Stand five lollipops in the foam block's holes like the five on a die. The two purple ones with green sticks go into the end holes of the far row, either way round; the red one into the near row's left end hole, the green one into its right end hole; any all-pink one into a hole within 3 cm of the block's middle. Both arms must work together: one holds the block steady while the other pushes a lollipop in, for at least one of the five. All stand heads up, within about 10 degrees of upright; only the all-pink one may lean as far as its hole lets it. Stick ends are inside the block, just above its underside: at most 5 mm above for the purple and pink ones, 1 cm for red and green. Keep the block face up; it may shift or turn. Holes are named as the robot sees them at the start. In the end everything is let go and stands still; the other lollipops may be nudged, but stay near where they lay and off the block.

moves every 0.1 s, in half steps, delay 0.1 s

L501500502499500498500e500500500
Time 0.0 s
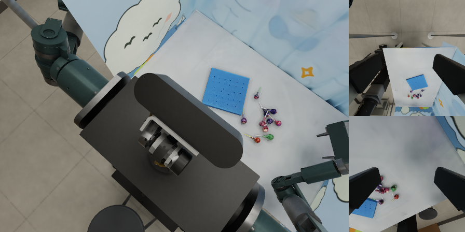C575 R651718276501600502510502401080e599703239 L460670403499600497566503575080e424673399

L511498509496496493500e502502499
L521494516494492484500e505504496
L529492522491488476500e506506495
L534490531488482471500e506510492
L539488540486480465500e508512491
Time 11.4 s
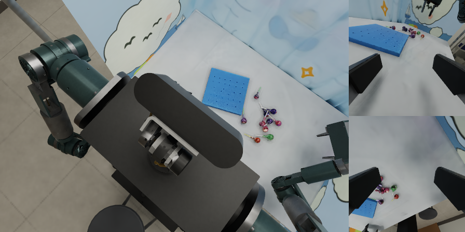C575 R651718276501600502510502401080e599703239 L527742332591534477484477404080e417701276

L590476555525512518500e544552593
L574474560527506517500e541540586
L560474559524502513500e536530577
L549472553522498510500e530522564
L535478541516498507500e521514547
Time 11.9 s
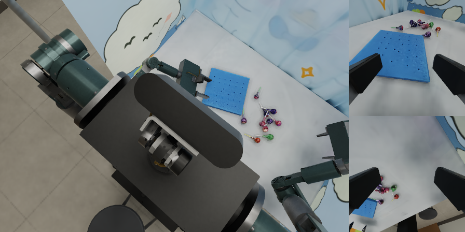C575 R651718276501600502510502401080e599703239 L545737347583553482482495402080e426712296

L519486523510500502500e512508527
L508494509e505502509
hold
hold
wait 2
R488506505500500503466 L500502500500504500460
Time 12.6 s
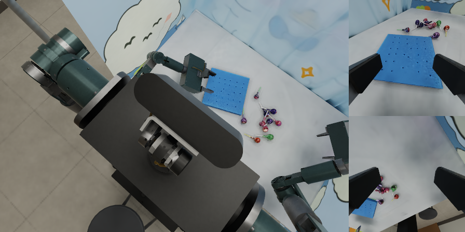C575 R651718276501600502510502401080e598703239 L548735350583554485482499402080e429714302

R476512509500502506466 L500504500500508500460
R451524520500508513487 L506518500500514500460
R431536529503514519500 L510532502500518500460
R419546534501516520500 L508536504500512500474
R412550535498518523500e446510498 L507538502500506500494e497504524
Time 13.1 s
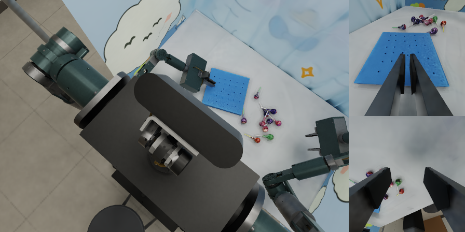C575 R639724281491600503503504400047e590704241 L549740350581554477473499404003e430715308

R413552534498518523500e453510490 L504534499e493502514
R419556529497518518500 L501528502
R436552523497516515500 L500516500
R452546517497512513500e480512480 L499510498
R474534509498506507500e506516466 L500508500
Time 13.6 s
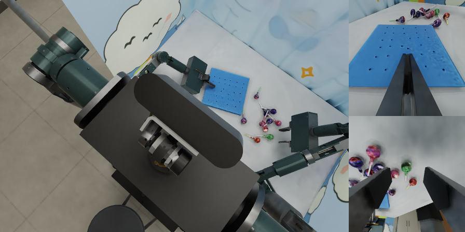C575 R618739290473596505484501401047e576706241 L550747350580554475471499404000e429715310

R493524498 L500508500
R497512497 L499508498
R497502500 L500508500
Re525510477 L500506500
Re531512471 L500506500
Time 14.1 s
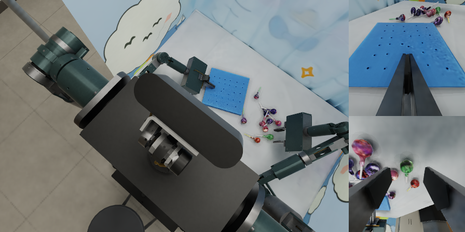C575 R617742290473596505484500401047e577707237 L550748350580554475471500404000e429715310

R505502496
hold
hold
hold
hold
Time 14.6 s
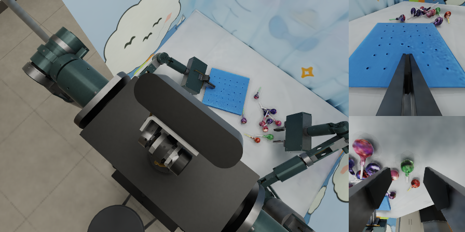C575 R617742290473596504484500401047e579709235 L550748350581554475471499404000e429715310

hold
hold
hold
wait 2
R498508501499502498500
R496518501500504500500
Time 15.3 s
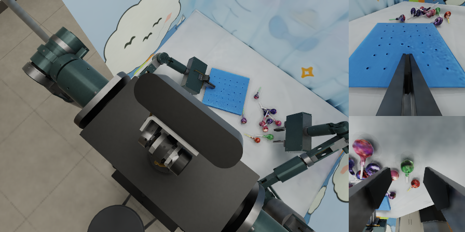C575 R617743290473596504484500401047e580709234 L550748350581553475471499404000e429715310

R488528502
R487538503e500512472
R488534502e508512469
R495528497
R497518500
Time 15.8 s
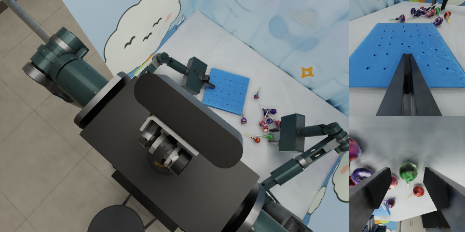C575 R615750290473596505482500402047e579711230 L550748350581553475471499404000e429715310

R497510500
R500506500500502500470
R500502500500502500470e508502491
R500500500500500500491e511502491
R502500499499498498491
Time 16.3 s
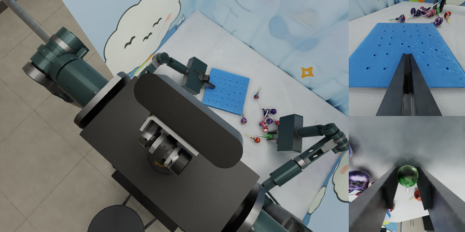C575 R614753290473596505481500402026e579711228 L550748350581553475471499404000e429715310

R500500500499500498491
hold
hold
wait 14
R500484500501500502505
R500468500
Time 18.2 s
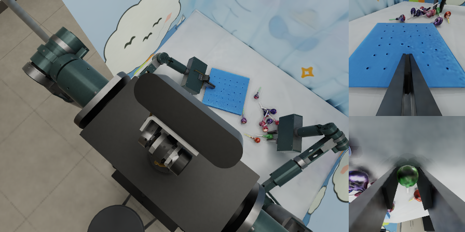C575 R614752290473596504482499402026e580711228 L550748350581553475471499404000e429715310

R492448509513476500500
R484432516523454502500
R481442521533440501500
R478454529543430501500e536502478 L500502500
R473462528546430498500e532504473
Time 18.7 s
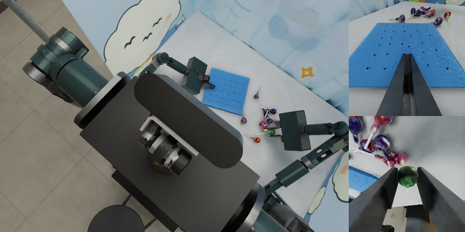C575 R609738294467594513519520404026e585711228 L550749350581553475471499404000e429715310

R472468529547430494500
R468472530549432493500
R466476531550434492500
R465480532552436487500
R461480535555436485500
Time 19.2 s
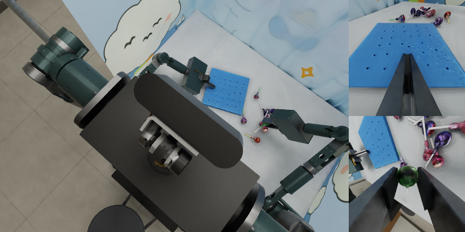C575 R600729305457583534576554464026e591712219 L551749350581553475471499404000e429715310

R460482536558440482500
R460486536560444481500
R457490536560446478500
R457492539563450476500
R456498537563456476500
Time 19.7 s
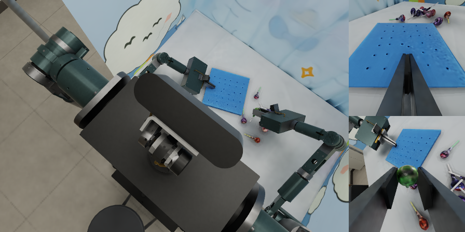C575 R589724316449568552586538534026e591714211 L551749350581553475471499404000e429715310

R454502539562462477500
R456508537551476486500
R460516533540488495500
R470528523525496502500
R480538514511502507500
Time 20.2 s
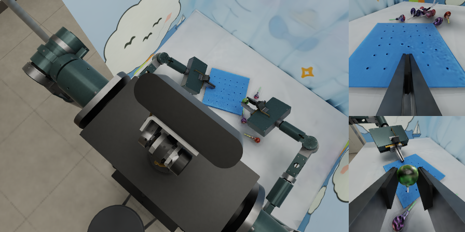C575 R578726326443546568577500564026e583716204 L551749350581553475471499404000e429715310

R490532506
R496520501
R500508500
hold
hold
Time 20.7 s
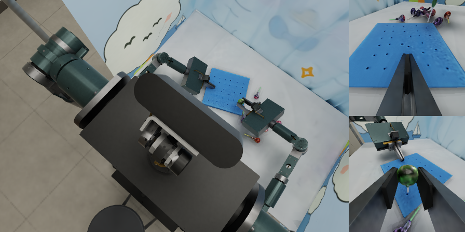C575 R576731327442543570577500564026e579716203 L551749350581553475471499404000e429715310

hold
R502504499
R503508497
R503508497
R502508499
R502508499
R503506497
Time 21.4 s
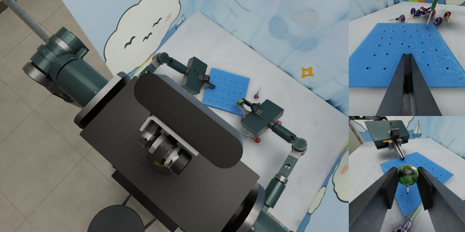C575 R576733327442542569577500564026e579716202 L551749350581553475471499404000e429715310

R503506497 L500502500
R502506499
hold
R499502498
R497504500
